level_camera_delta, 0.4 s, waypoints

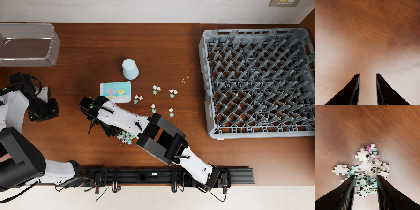R -144 856 167, 14 99 -6, 82 -8 57, 31. L -423 814 214, -1 100 0, 94 1 34, 24. Camera 885, 1 95 30, 100 -1 0

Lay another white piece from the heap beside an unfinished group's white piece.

R501503501500500500501 L500500500500500500499
